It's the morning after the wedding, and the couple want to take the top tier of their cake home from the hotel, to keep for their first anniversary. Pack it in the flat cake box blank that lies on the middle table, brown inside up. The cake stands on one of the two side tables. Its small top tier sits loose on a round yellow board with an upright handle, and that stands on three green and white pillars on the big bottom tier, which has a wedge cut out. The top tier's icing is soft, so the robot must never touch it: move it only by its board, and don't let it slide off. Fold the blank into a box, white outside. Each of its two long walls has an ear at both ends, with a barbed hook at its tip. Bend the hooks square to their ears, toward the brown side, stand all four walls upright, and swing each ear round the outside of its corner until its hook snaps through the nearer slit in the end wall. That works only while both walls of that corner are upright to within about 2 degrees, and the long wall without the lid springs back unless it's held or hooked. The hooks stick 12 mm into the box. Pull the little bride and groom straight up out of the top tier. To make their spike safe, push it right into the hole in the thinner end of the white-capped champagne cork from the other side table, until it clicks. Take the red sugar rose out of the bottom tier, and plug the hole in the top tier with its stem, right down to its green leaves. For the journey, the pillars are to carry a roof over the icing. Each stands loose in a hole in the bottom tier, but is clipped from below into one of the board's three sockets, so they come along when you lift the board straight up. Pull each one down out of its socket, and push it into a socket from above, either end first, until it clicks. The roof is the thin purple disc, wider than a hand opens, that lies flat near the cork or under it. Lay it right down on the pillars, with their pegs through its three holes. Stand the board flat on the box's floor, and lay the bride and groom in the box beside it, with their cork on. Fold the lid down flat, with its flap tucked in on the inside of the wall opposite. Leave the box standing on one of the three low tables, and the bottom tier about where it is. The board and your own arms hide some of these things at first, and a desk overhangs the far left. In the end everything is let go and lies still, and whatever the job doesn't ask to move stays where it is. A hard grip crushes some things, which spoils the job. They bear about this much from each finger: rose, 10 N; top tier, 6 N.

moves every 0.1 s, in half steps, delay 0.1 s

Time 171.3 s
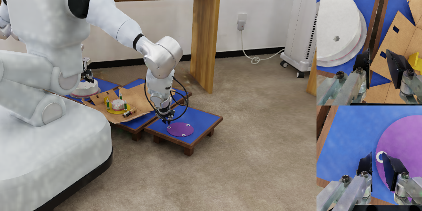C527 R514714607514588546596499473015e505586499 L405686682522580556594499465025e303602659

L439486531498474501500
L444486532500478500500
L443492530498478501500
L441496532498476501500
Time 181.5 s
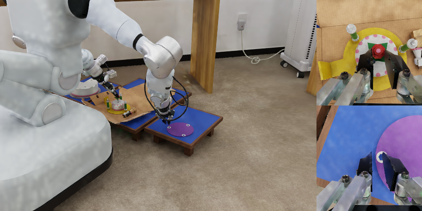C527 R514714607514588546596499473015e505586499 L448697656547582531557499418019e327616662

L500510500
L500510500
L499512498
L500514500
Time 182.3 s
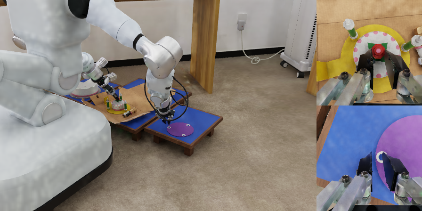C527 R514714607514588546596499473015e505586499 L448701656547582531557499418019e328617661

L500514500
L500508500
hold
hold
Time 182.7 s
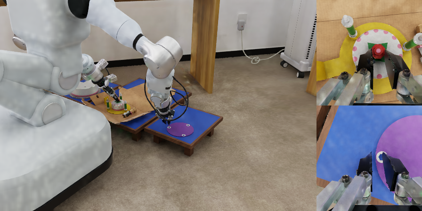C527 R514714607514588546596499473015e505587499 L448703656547582531557499418019e328617661

hold
R500504500 L500500500500500500505
R500510500 L500500500500500500505
R500512500 L500500500500500500512
R500512500 L500500500500500500509
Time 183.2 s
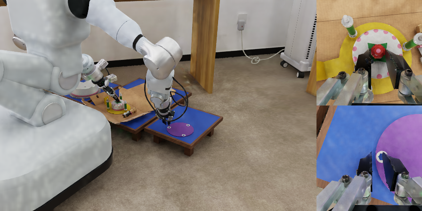C527 R514715607514588546596499473015e505587500 L448703656547582531557499418025e328617661

R500512500 L496480498500500500506
R500512500 L494462495
R500510500 L492446496
R501508502 L492440496
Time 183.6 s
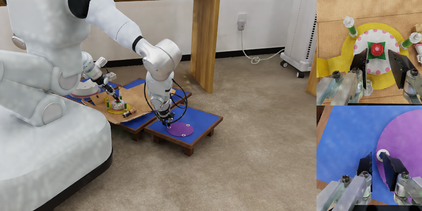C527 R514718607514588546596499473015e505589500 L447698654547583531557499418030e327616662

R501506502500500500495 L490430497
R500502500498500501495 L490424497
L496442501
R499502498 L489454515502490499540
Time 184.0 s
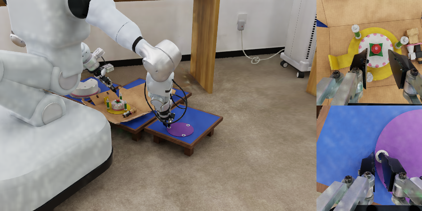C527 R515718607514588546596499473011e504589501 L445685654547582531557499418030e324614663

L475460530503480500540
R500502497500500500490 L485472520502488499540
R500502497500500500490 L496490505500496500529
R502472499500500500495 L498498501500500500518
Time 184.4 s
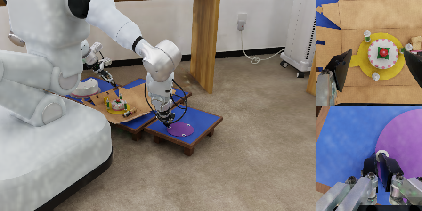C527 R515718607514588546596499473006e505588500 L442680658544582536563500423081e323613663

R500446500500500500495 L501498502500500500508e501492509
R499436506502492499495 Le503492510
R493444507500486500495 L498498504
R488462511500476500495
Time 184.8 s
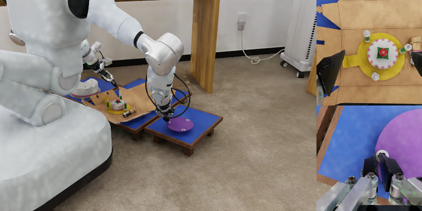C527 R513709606511588546597500477006e507583499 L442680658544582536563500423089e324613664

R486470522502468499495
R482480520499466498495
R482484520499466498495
R482484520500464500495
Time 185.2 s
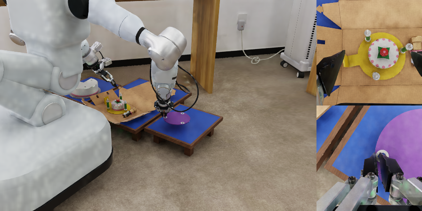C527 R507704610499588547600500502006e509579500 L442680658544582536563500423089e323612664

R484484519500464500495
R485484520499466498495
R483484522499466498495
R480484524500464500495
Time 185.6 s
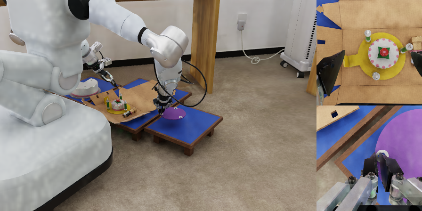C527 R502702613486589544596501528006e511580503 L442680658544582536563500423089e323612664

R482484523500464500495
R481484525500464500495
R481484525500464500495
R480484527502464499495
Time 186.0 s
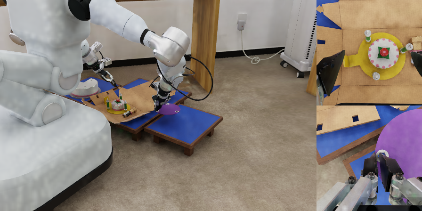C527 R496699616474589537585502553006e513582509 L442680658544582536563500423089e323612665

R481484525502464499495
R478484525501464502495 Le503494508
R480484527501466502495 Le504494509
R481484525500466500495
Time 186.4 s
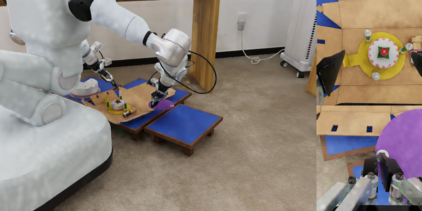C527 R491697619465589529568503573006e515585516 L442680658544582536563500423089e324612665

R478484525500464500495
R480484527502462499495
R480484527502464499495
R480486524500468500495
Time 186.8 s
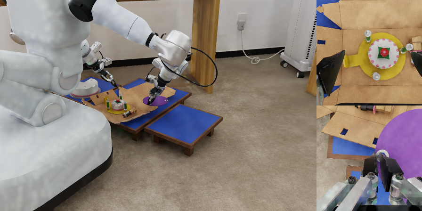C527 R486694622459589518546503589006e516589524 L442680658544582536563500423089e324612665

R483488522500472500495e500520542
R487490516500478500495e499516533
R493492515501488502495
R496492512502490499495
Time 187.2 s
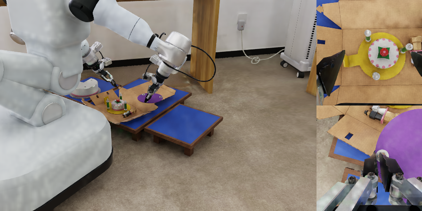C527 R483692625455589511532504595006e517592532 L442680658544582536563500423089e324611665

R494494509500486500495
R488492511500482500495
R492494513500484500495
R493494510500486500495
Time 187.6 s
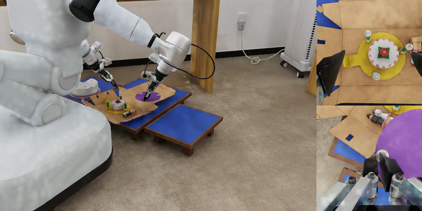C527 R481691626454589506521505598006e517592536 L442680658544582536563500423089e324611665

R499496506502494499495e508488514
Re508486504
R504500499
hold
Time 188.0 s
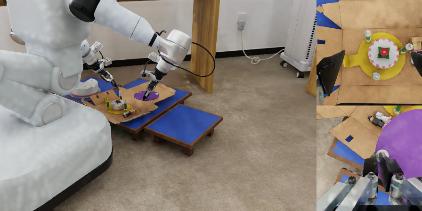C527 R480691626455589505519504598006e518592539 L442680658544582536563500423089e324611665

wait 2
R490498510500484500495
R477498519500468500495
R465500527500462503495
R467502526498462501495
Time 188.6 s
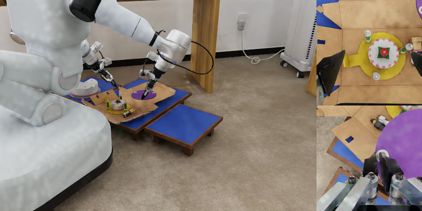C527 R476691628454589496500504600006e517592547 L442680658544582536563500423089e324611666

R470502524498462501495e500488583
R467500526498462501495e502478587
R475502523499462498495
R472500522499462498495
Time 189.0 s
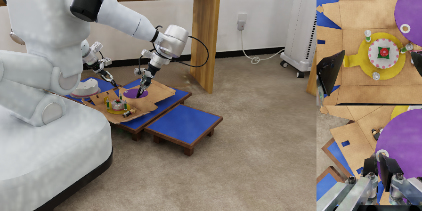C527 R470691633456588484473505596006e516592562 L442680658544582536563500423089e324611666

R470502524499462498495
R468502525498462501495e484474588
R468502525498462501495e483466590
R479502522498462497495
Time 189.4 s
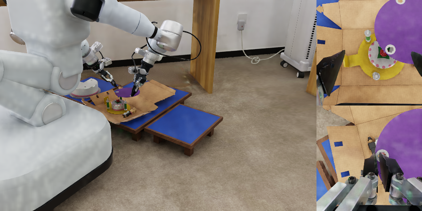C527 R464691637461588472448504585006e512590578 L442680658544582536563500423089e324611666

R473500521499462498495
R469502522498462501495
R483502514500478500495e480468558
R485504513499482498495e482462554
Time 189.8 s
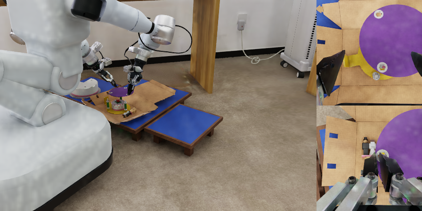C527 R458691641467587464430503571006e506588591 L442680658544582536563500423089e324611666

R499508508498478497495
R485506510499480498495
R493510505499490498495e484478533
R498514501e489470530
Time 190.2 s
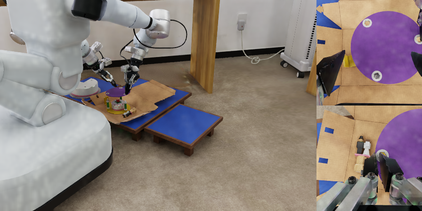C527 R456692642472587460422504562006e502584599 L442680658544582536563500423089e324611666

R510516500
R506516498499496498495
R500516500
R496516498e489484520
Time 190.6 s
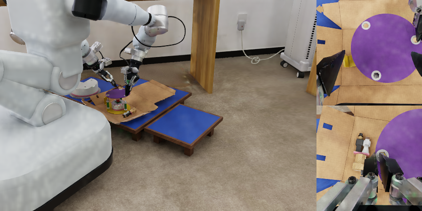C527 R457695643474588459421505561006e501581603 L442680658544582536563500423089e324611666

R499510496e494480516
R510502497
R504500499
hold
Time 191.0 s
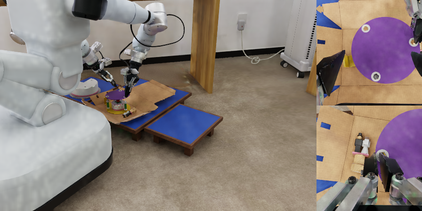C527 R457696642474587459421505561006e500579604 L442680658544582536563500423089e324611666

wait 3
R500502497
R500506493502502499495
R501508494
R501506494e499490506
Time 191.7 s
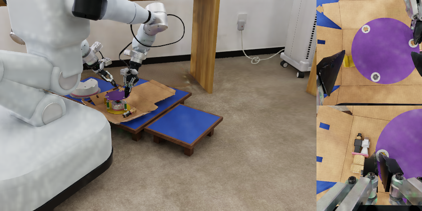C527 R457697642474588460421505561006e500579604 L442680658544582536563500423089e324611666

R500504497e496490508
R506502498
hold
hold
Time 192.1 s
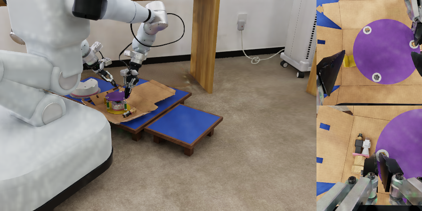C527 R457697642474588460421505562006e500578605 L442680658544582536563500423089e324611666

hold
R500502500
R500506500
R499508498
R499508498
R500510497
R500512497
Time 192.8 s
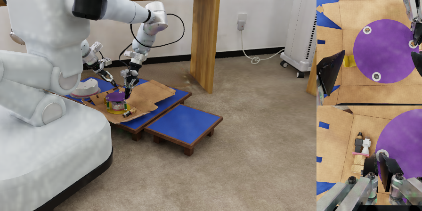C527 R457698642474588460421505561006e500579605 L442680658544582536563500423089e324611666

R498508497
R499504498e495494506
hold
hold
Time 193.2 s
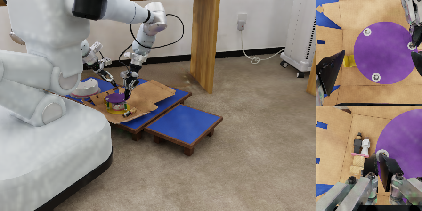C527 R457700641474588459421505561006e499579605 L442680658544582536563500423089e324611666

hold
hold
hold
R500500500500500500514
R502500499
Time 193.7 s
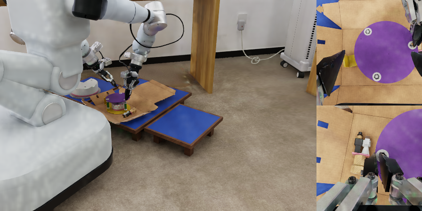C527 R457700641474588459421505561007e499578605 L442680658544582536563500423089e324611666

R503500498500500500506
R502500496
R502488496
R503474498
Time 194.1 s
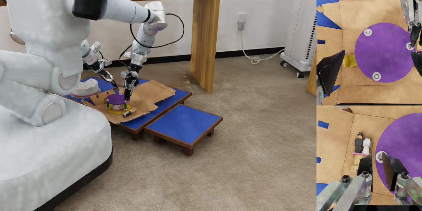C527 R457699641474588459421505561014e500577605 L442680658544582536563500423089e324611666

R508442497
R511418495
R509442499
R504480499
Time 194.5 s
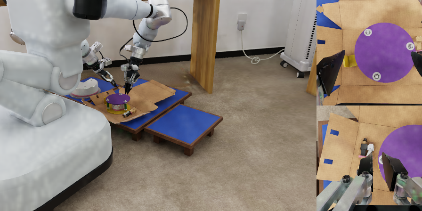C527 R459687641474588460421505562014e504571603 L442680658544582536563500423089e324611666

hold
hold
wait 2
Le489516478
Le479532453
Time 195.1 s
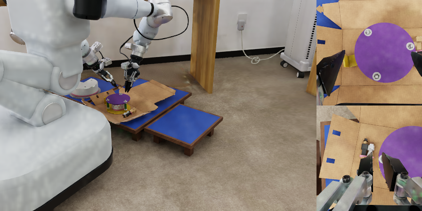C527 R459687640474588460421505561014e505570603 L441680658544582537563501423089e323613663

L502502496e477540440
Le479540436
Le478540430
L495502503
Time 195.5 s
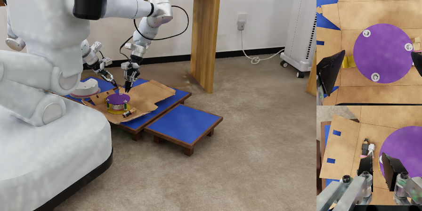C527 R459687640474588459421505561014e505570603 L443680657545582536563499422089e320618656

L492504503
L496502505
L497502502
hold
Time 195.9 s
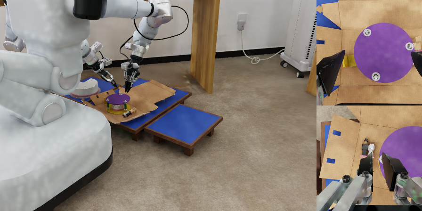C527 R459687640474588459421505561014e505570602 L442680658544582536563500423089e319620652

hold
R504500492500516497500 L473500504
R507500483500534497500 L446500511497500502500
R513498476502540499500 L430500515e445442534
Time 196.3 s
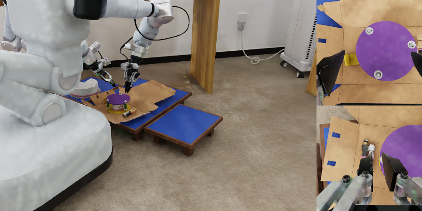C527 R459688638471588463429507570014e508569599 L436681659543583535563500423089e314617652

R511496478503538498500 L434496515498498504500e451436537
R508496477502538496500e538478446 L436502511
R508496477503538498500e537480445 L439504511497500502500
R513498474502538496500 L435510512496500505496
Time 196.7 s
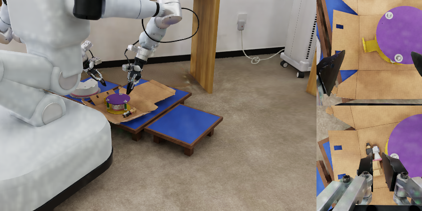C527 R460687635464590474452506588014e516567587 L423681661541585533564499423089e304605657

R515498472500540497500 L436510513
R510498473502540499495 L439516511497498502475
R512498475502538496495 L436520511498498504477e464442508
R509498474500538497500 L438522512498498504463e469444508
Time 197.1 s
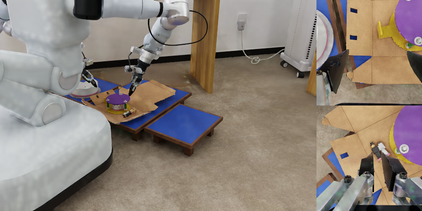C527 R463688631461591486480506598009e522565574 L411685664539586532565499424067e295594657

R506498474502538499500 L439526511498500504475
R508500473503540498500e518506421 L438530512498500504463
R505500472500540497500e513508422 L435534512496500505475
R502500474499538498500 L435536512497498507463
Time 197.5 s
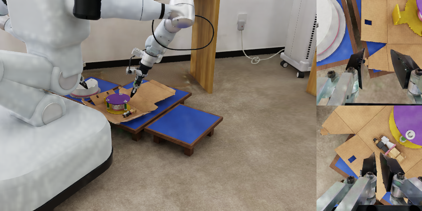C527 R465688626462592498509506599008e525564560 L399690666538588530565498424025e289585658

R501498477502538499500 L436536513499498506475
R500500476502538499500 L462522505500500503487
R499500471499538498500 L481510504
R497502475499538498500
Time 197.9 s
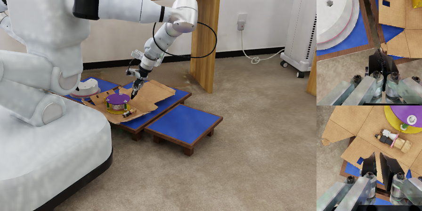C527 R466688622464593509536505593008e526565547 L392694668535588530566500425000e287580658

R497502475499540498500
R496502473499540498500
R494502475498538497500
R493502476496538498493
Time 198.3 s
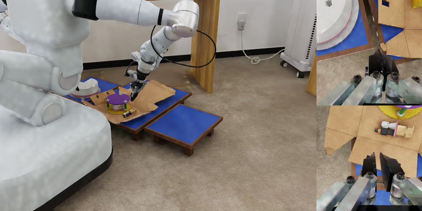C527 R467689619471594517562504579008e526567536 L391694668535589530566500424000e287580658

R491502477497538500493
R490504475497538500500
R489504474496538498500
R487504475494538499500
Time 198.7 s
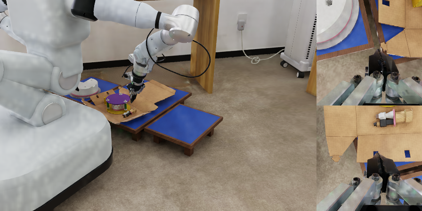C527 R466690615479595523581505558000e524569529 L391694668535589530566500424000e287580658

R485504476496536501500e496502488
R487504478496536501500e498500494
R487506475494536499500
R484506477494538499500
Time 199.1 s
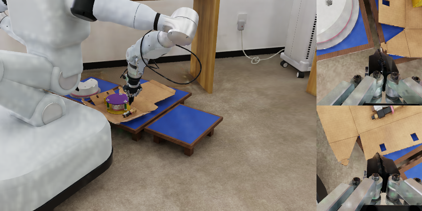C527 R465691610486596524594506533000e523570526 L391694668535589530566500424000e287580658

R479506478494538499500
R478506479494538499500e500512514
R476506480494538502500e502512520
R479508478493536500500
